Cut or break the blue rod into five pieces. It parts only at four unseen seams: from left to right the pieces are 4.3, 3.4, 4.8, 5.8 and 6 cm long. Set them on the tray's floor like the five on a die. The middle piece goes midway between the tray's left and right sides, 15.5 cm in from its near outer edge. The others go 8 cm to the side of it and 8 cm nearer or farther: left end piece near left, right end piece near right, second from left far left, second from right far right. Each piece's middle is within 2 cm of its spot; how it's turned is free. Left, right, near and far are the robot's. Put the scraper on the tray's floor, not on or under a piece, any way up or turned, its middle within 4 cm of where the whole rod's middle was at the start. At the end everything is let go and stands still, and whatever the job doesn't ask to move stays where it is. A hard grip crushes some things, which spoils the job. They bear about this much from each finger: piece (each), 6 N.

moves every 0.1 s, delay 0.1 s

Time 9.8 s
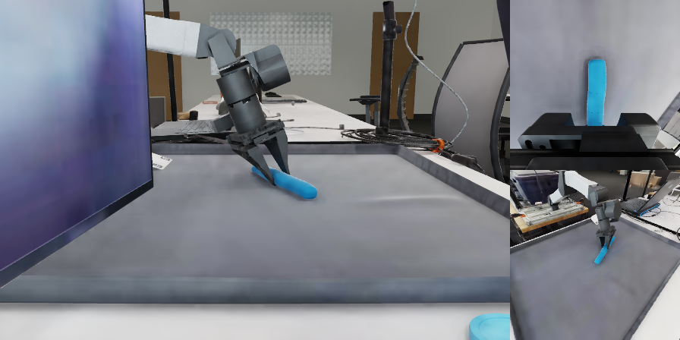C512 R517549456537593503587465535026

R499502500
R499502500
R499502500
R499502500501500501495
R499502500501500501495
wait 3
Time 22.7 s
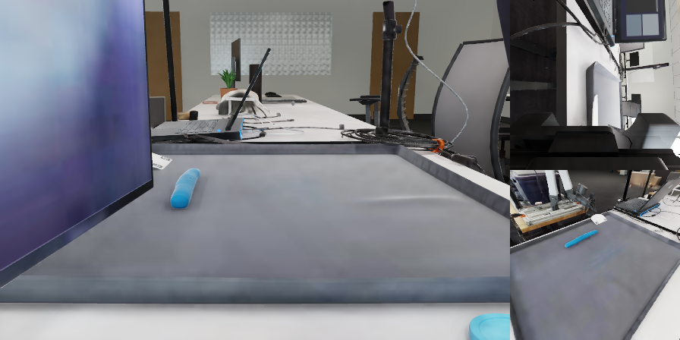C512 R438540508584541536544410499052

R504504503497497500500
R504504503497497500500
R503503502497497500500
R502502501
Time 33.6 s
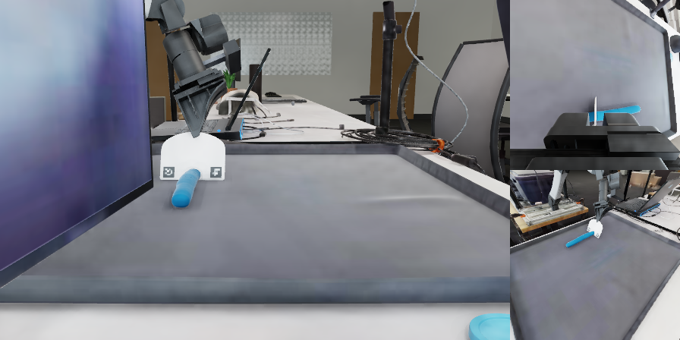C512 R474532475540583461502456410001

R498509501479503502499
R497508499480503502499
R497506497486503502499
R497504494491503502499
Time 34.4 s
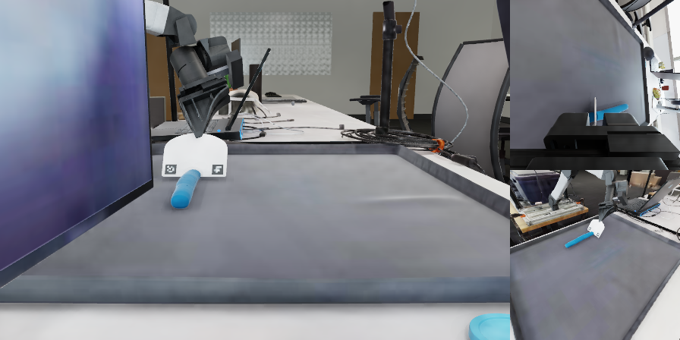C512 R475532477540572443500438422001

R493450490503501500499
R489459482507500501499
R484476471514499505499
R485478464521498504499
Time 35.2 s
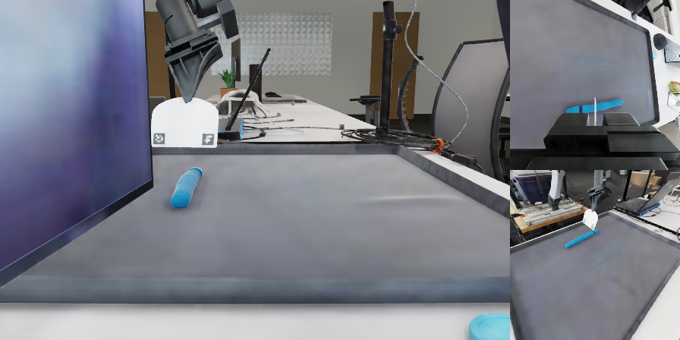C512 R472515465538585464496463407001

R503497488521492499499
R502498490519492499499
R501497491517493498499
R499496490517493498499
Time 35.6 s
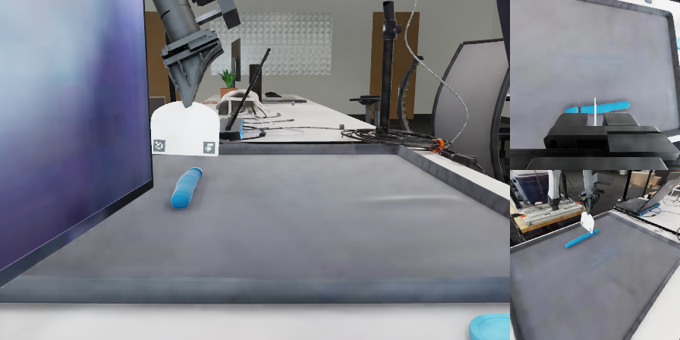C512 R473518459537591484497484401001

R498493488513495497499
R499493490508496497499
R499494495505496496499
R500496498503496496499
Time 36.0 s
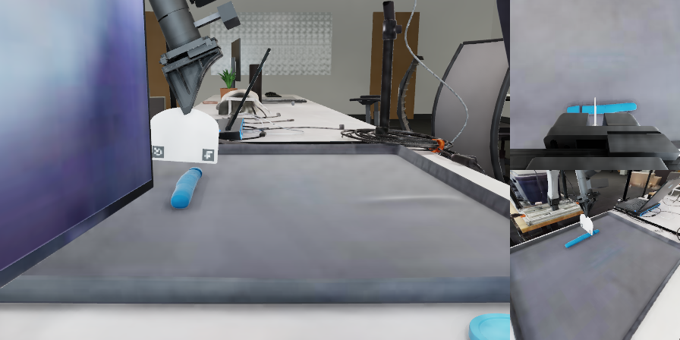C512 R473520456536593496499496400001

R499497498502497497499
R500496497501497497499
R501496496501497496499
R501495495501497496499
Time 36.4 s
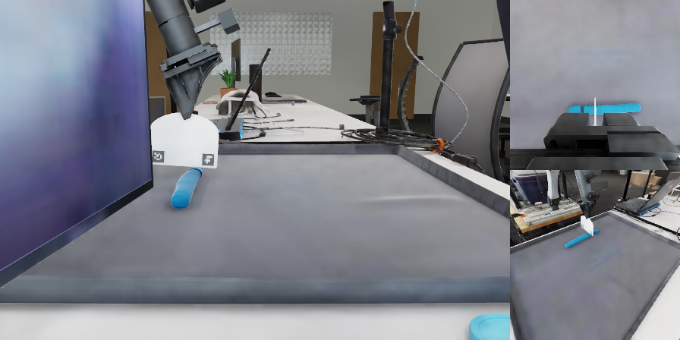C512 R473522457536593499500499400001

R500493495500498497499
R500489494500498496499
R501488494500498496499
R500489494500499496499
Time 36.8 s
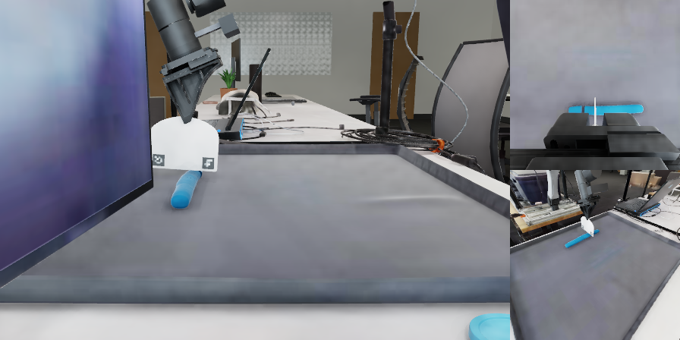C512 R473524458535594500501500400001

R500489493499499496499
R499489493499499497499
R500492495
R500497497
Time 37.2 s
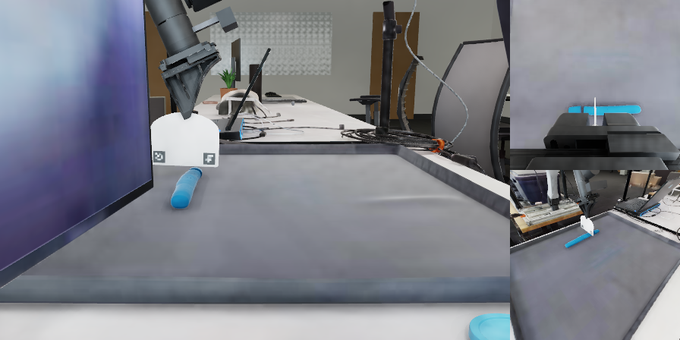C512 R473522456538592500502499400001

hold
hold
hold
R500502502
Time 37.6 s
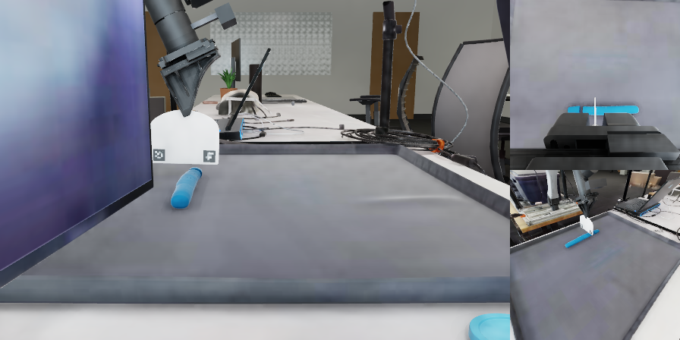C512 R473521456539592500502499400001

R500503504
R500504506
R500506508
R499506506
R499505505
R499503505
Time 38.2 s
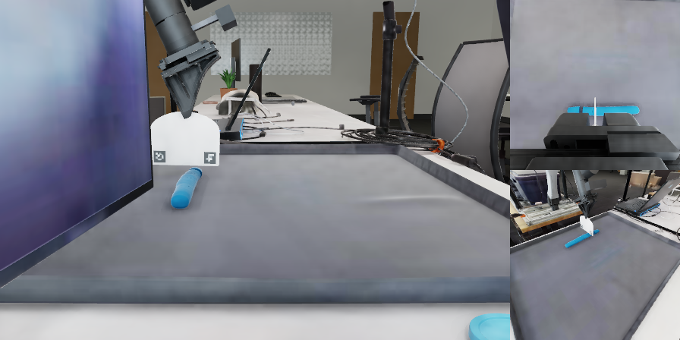C512 R473522456539592500502499400001

R500502505
R499502505
R499502505
R499502505
R499502505
R499502503
hold
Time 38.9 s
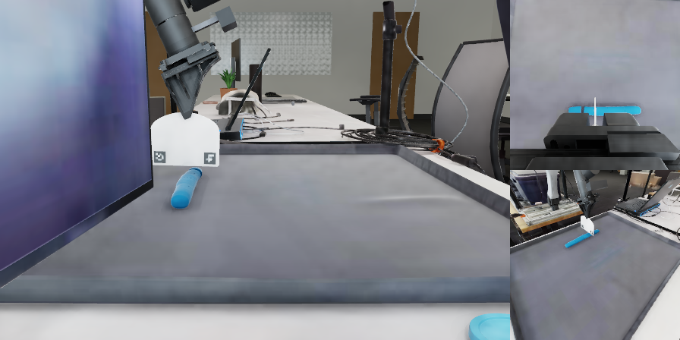C512 R473522457538592501503499400001

hold
hold
hold
R500501501
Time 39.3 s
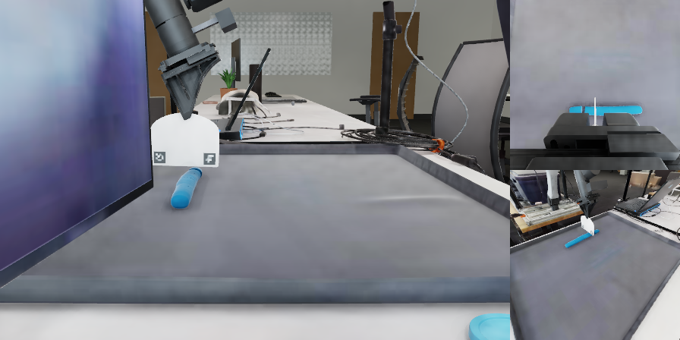C512 R473522458538592501502500400001

R500502502
R500501502
hold
hold
hold
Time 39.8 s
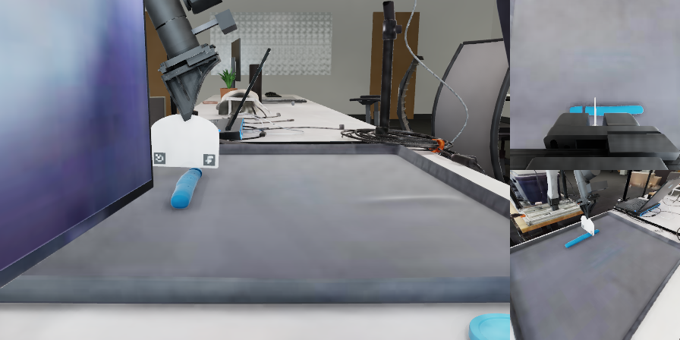C512 R473523458538592501502500400001

hold
R500503500
R500506500500500498499
R499513500
R498516499500500496499
R501514499500500496499
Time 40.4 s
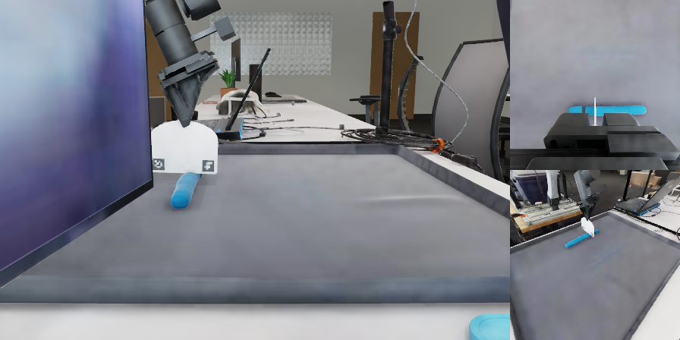C512 R472526458538592501502500400001

R501515500500500496499
R503513500
R502510500
R502506501
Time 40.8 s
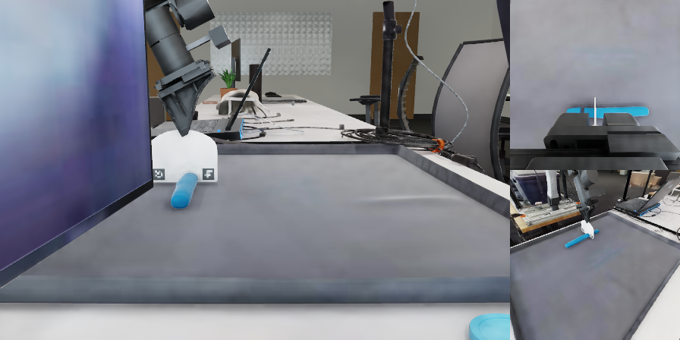C512 R472530458542591500502500400001

R502504501
R502504505493500500499
R501504509486500501499
R501506512480500501499
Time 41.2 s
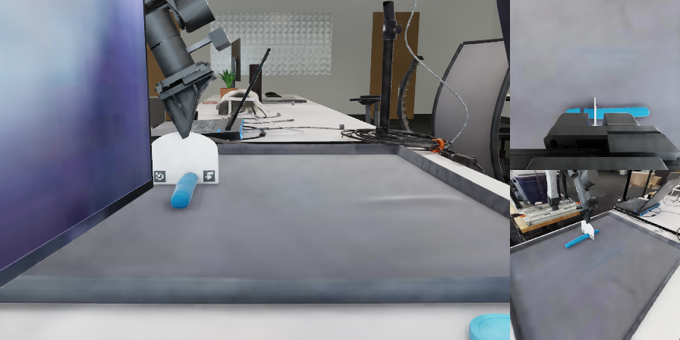C512 R472531458542591499502499400001

R502507513477501501499
R502510509476502501499
R502513504475504502499
R503517500474504502499
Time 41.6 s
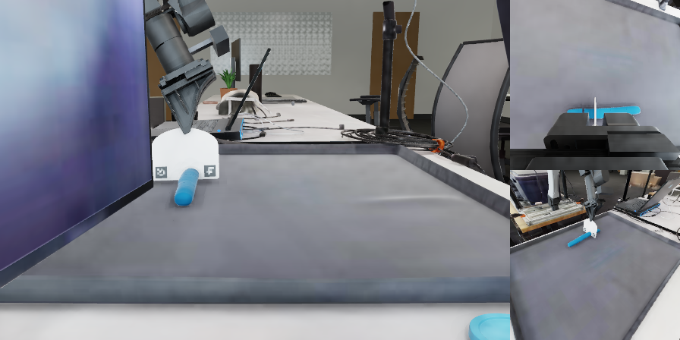C512 R471530465544588480505476403001

R504517500473504502499
R504514499473504502499
R504514498474504502499
R503514496476504503499
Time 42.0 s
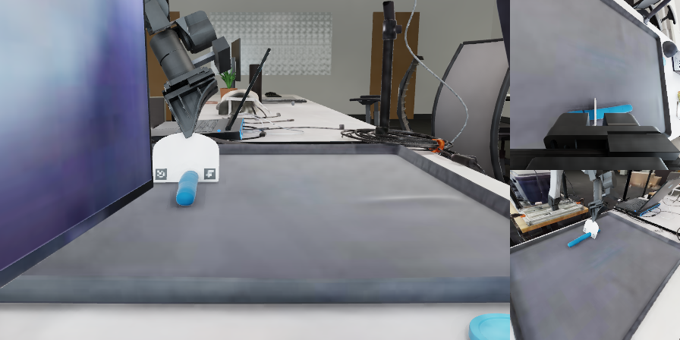C512 R472531468545581463504456410001

R500513495478504503499
R499512492483503504499
R497511490489503505499
R498498491493503505499
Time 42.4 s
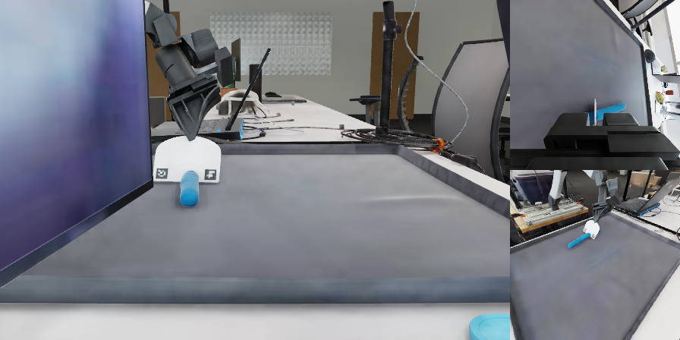C512 R473532469546571447502440420001

R498488492494502505499
R498469494495502504499
R497456495495502503499
R495457488501501503499
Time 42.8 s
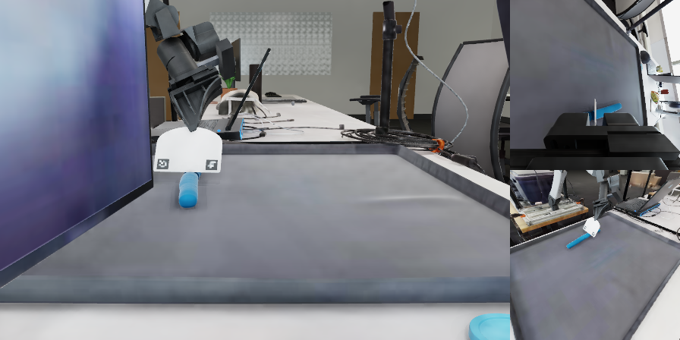C512 R474528469546570445500438421001

R492465481507500504499
R488479470514498506499
R490484462521497506499
R492491457525496506499
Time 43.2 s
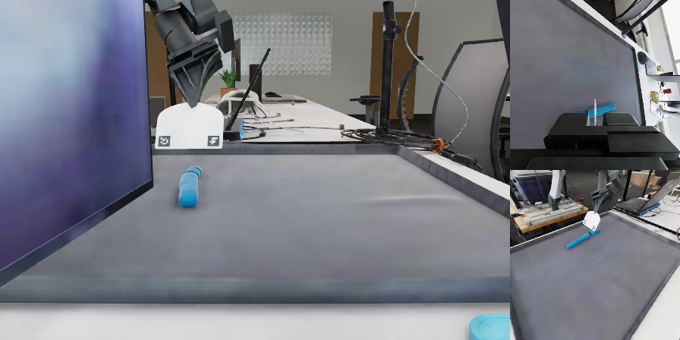C512 R474517468548572449498443418001

R495500460527494507499
R498509468529491507499
R500514476528490507499
R500512487522490505499
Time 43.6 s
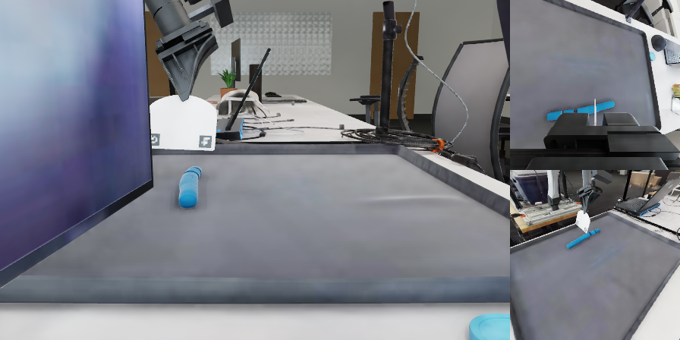C512 R473515451543585470496469405001

R500507491519490503499
R501505493517491502499
R501503492516491502499
R501502489514493502499
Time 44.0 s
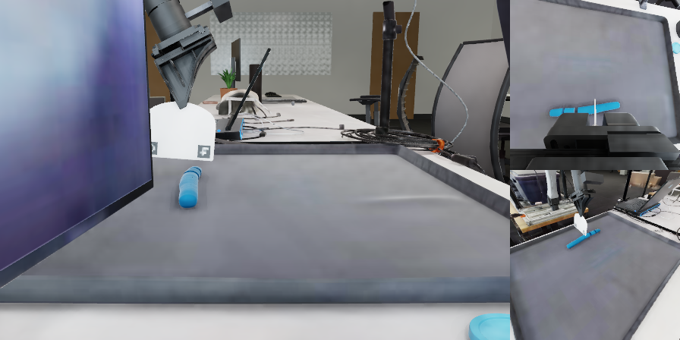C512 R473517447542589486500485401001

R501501490511495502499
R500506495508495503499
R498514499506495504499
R497518499504495505499
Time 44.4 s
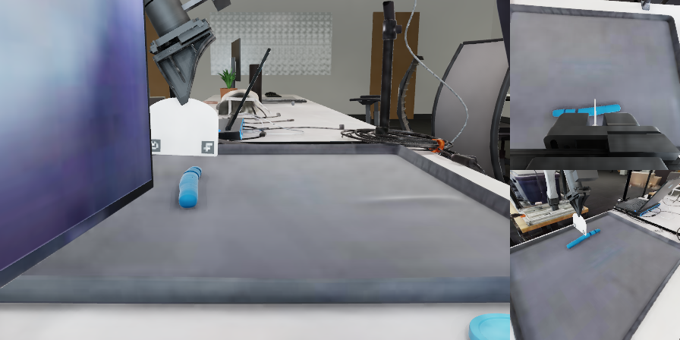C512 R474515444545589496501495400001

R496521497504496505499
R496523495503497505499
R498520494502497505499
R500515494501497503499
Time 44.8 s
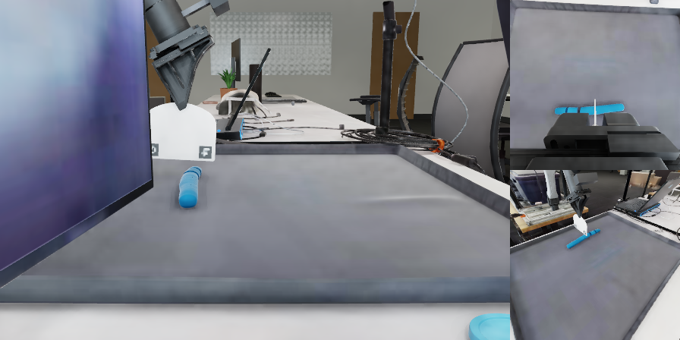C512 R473518445543590500503498400001

R502512494501497502499
R502512494501497502499
R501512494501498503499
R500512494501498503499
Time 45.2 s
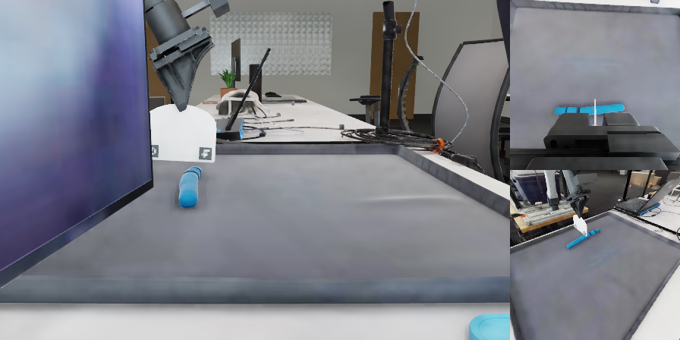C512 R473518445544590500504499400001

R500512495501498503499
R500511497501499503499
R500507500
R500503501
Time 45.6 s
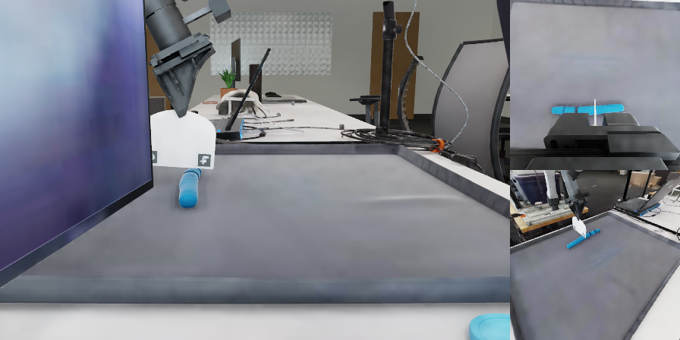C512 R473521444542591502505499400001

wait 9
R498494503500498496499
R495489505500496492499
R495492506500495492499
R497490505500495492499
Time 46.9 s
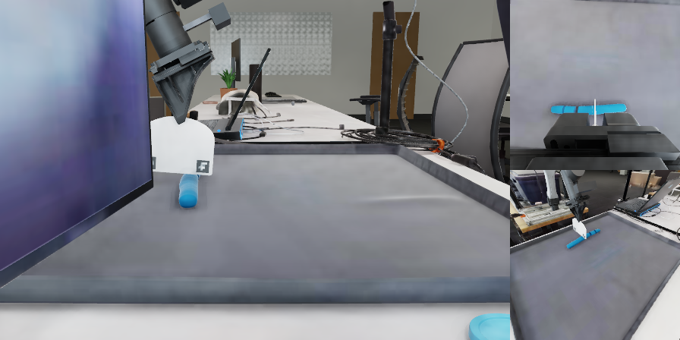C512 R472523444541591503506500400001

R504488504499496490499
R505490503499496491499
R502493504499496492499
R502493503500496493499
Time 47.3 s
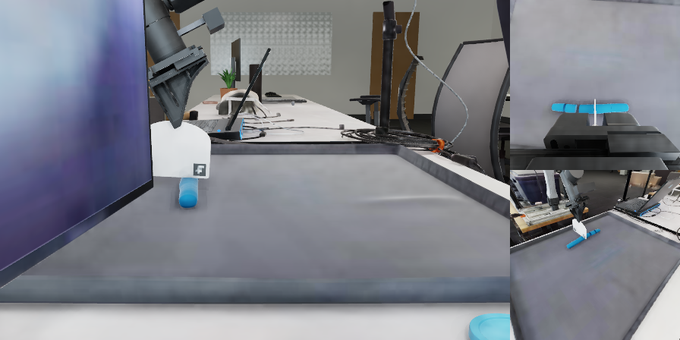C512 R471525445543590505509501400001

R501491503500497493499
R502489503500498494499
R502488503500498495499
R502489503500498495499
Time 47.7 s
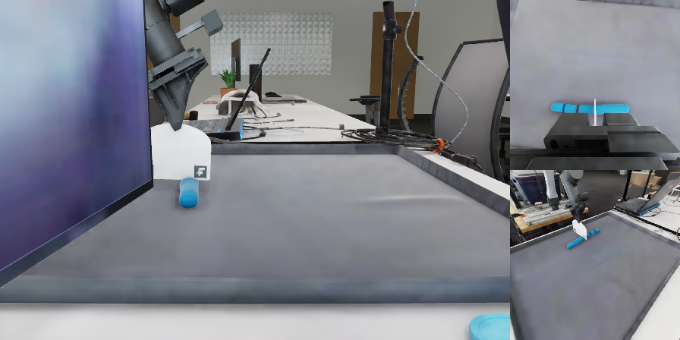C512 R471526445544590505511500401001

R501489502500498495499
R501488503500498495499
R501489502500499496499
R501491501500499497499
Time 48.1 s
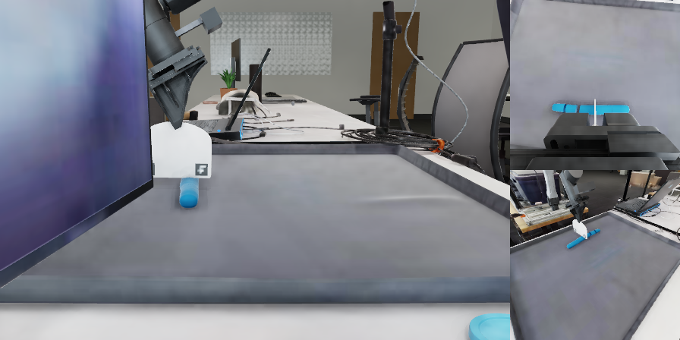C512 R471525446545589506512500401001

R501495500
hold
hold
hold
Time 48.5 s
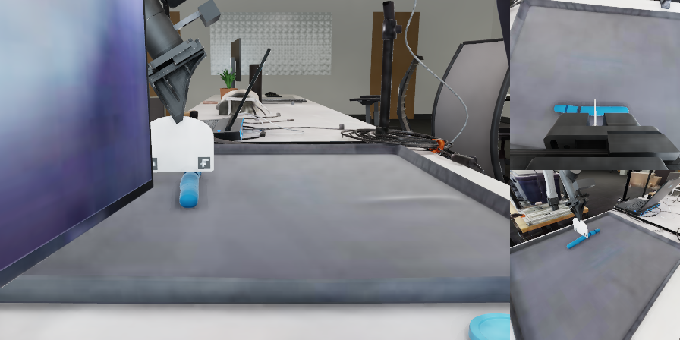C512 R472523446548587506512500401001

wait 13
R499505499
R499508499
R499515500
R501518500
R504518499
R504518499
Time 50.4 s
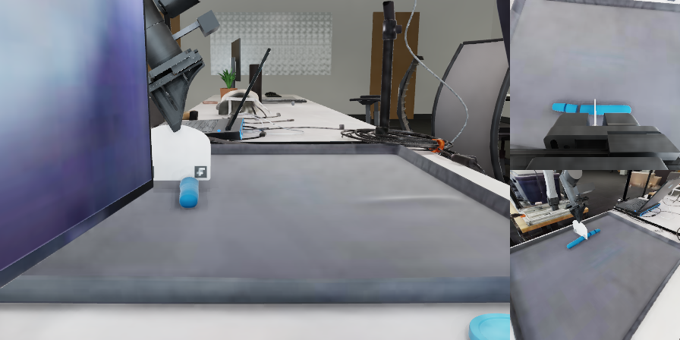C512 R470526446546588507512501401001

R503515499
R503512500
R502509500
R502506500
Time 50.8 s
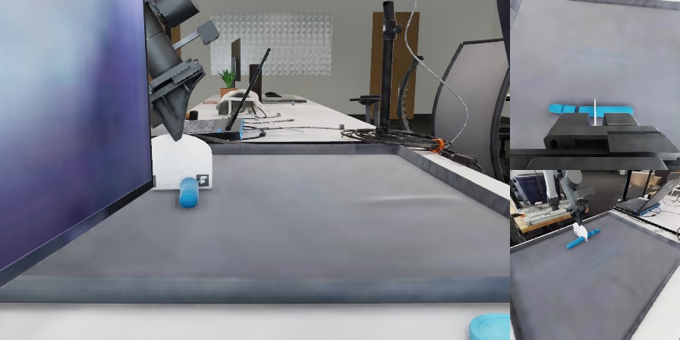C512 R471530446548588506513500401001

R501506503493500499499
R501506507486500498499
R500506511480500498499
R500507513476500498499
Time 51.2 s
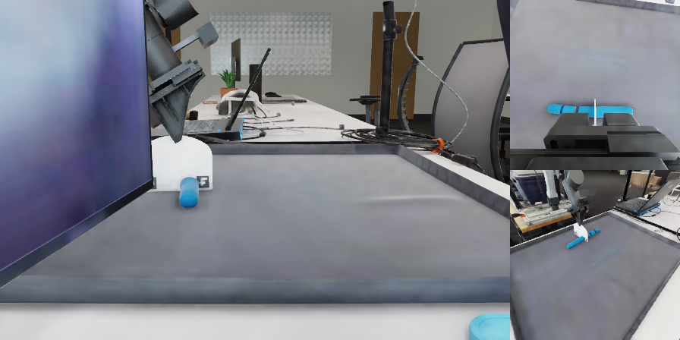C512 R471531447549587501513494401001

R500509511475501498499
R500510510475502497499
R500511508475502497499
R500512508475502497499
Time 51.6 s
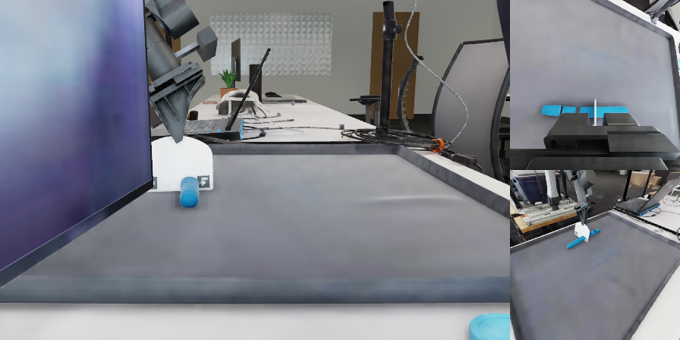C512 R471531451552583480514469406001

R500512507476502497499
R500512508477501498499
R501513507479501498499
R502514505479501499499
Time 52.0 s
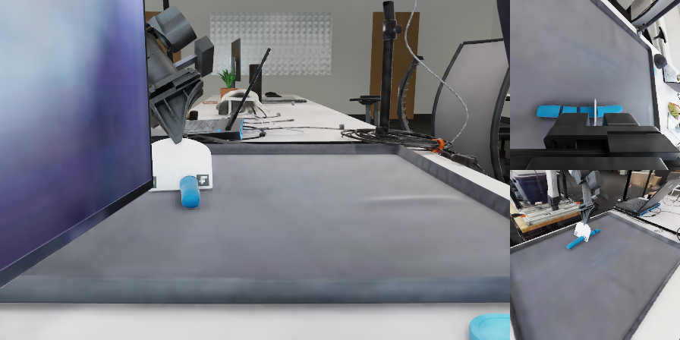C512 R470532454555575463513448415001

R503513500485502499499
R503511497490502500499
R503500497494502500499
R502490498495502500499
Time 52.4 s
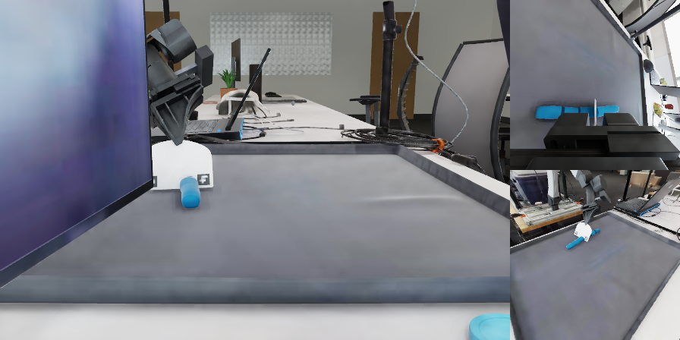C512 R470532455556569455513439422001

R502472501496502500499
R502454503496501499499
R503452496503501499499
R501459489509501500499
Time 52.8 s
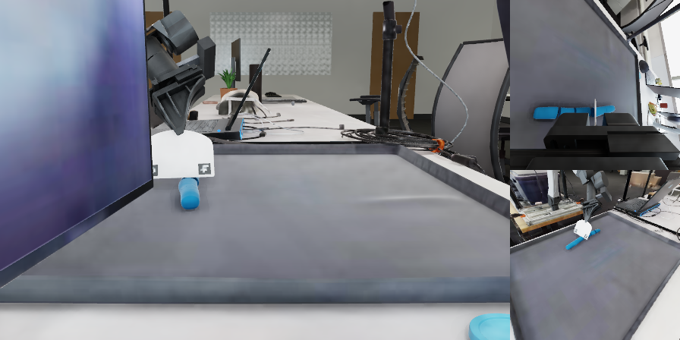C512 R471526455556568453511437423001

R498474482512500503499
R498488479514500505499
R498497481515499506499
R499500486516497506499
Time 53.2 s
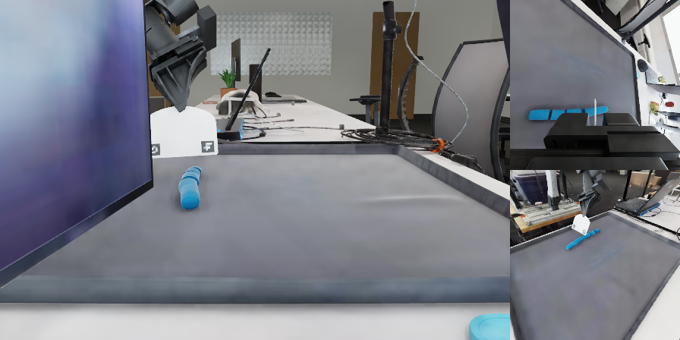C512 R472518449555572458509445417001

R502496483521496505499
R505493477525496504499
R507492470528496504499
R506498472528496504499
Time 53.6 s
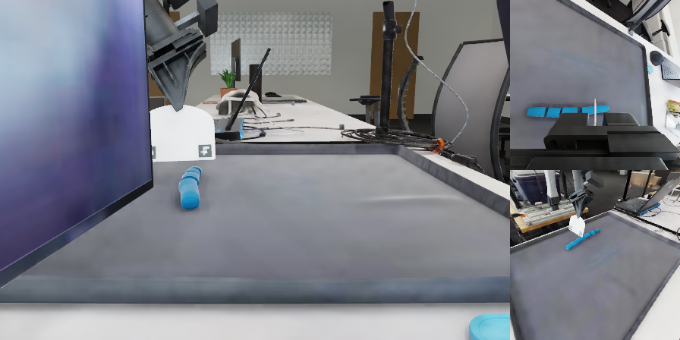C512 R473516441553580473509462408001

R504508487522494506499
R501519496521493509499
R499521500519493509499
R501517498518494508499
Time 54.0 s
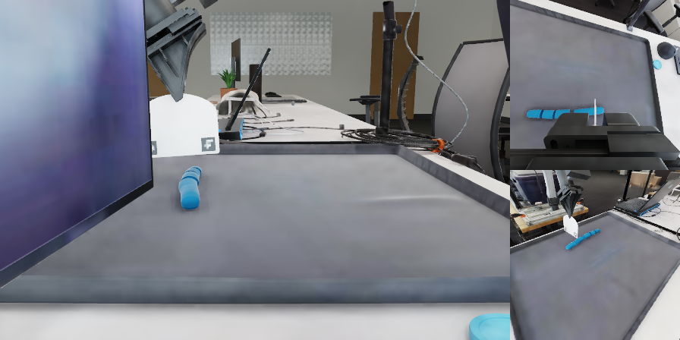C512 R475514431553584489509481402001

R500512493515496506499
R500509493512497505499
R500512499509497504499
R500517503507497504499
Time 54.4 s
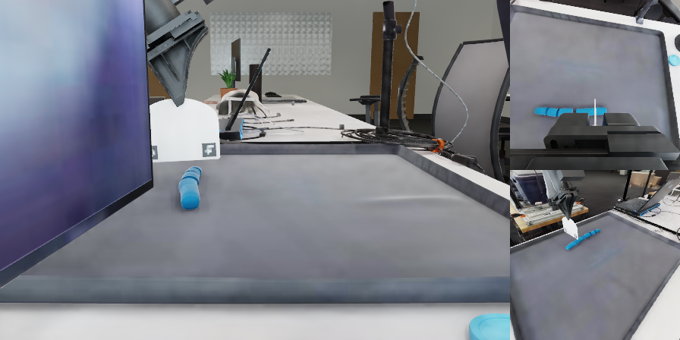C512 R475515429552586500512493401001

R501520504506498504499
R500523501505499505499
R500525499505499505499
R500525498504499505499
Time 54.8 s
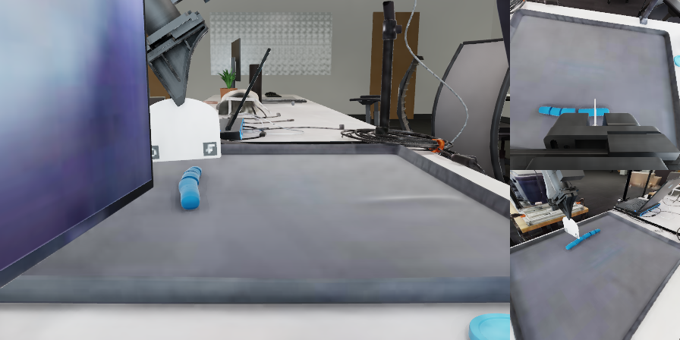C512 R475515430552585504513496401001

R500523499504500505499
R501521499503500504499
R501519500503500504499
R501519500503500504499
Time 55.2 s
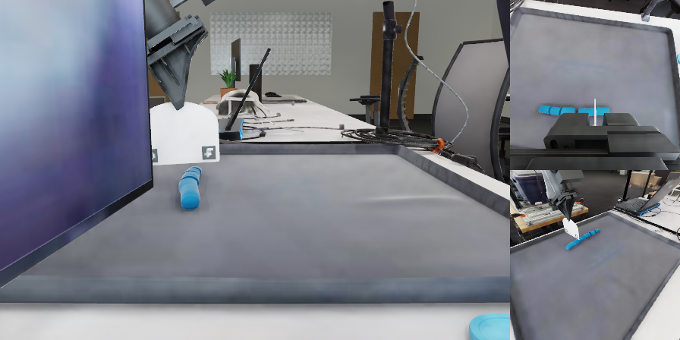C512 R475516430551586505514497401001

R501519500503500504499
R501517499503500503499
R501511499
R501503499
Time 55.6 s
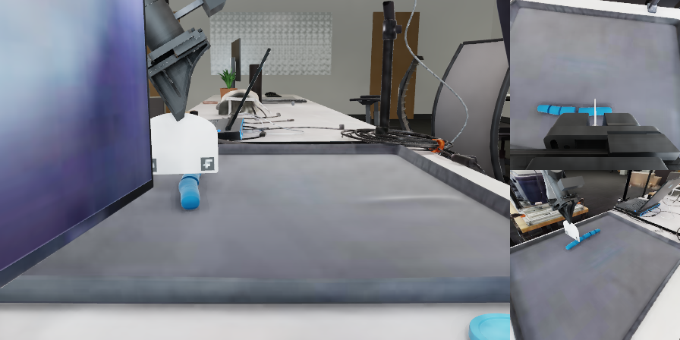C512 R474521430548588507514500401001

R502497499
R503496500
R502497500
R502497500
